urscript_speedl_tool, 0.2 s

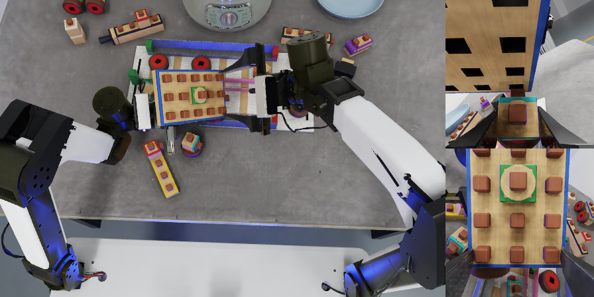R 3 608 344, -87 46 17, -8 -48 88, 77. L -43 663 332, 100 -3 6, 7 47 -88, 31. Camera 795, -1 94 35, 100 1 0

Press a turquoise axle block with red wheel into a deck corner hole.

speedl(in_tool([0.000, 0.000, 0.000, 0.00, 0.00, 0.00]), a=5) # right
rq_move(150) # right
speedl(in_tool([0.014, 0.002, 0.008, -0.01, 0.01, 0.02]), a=5) # left
rq_move(255) # left
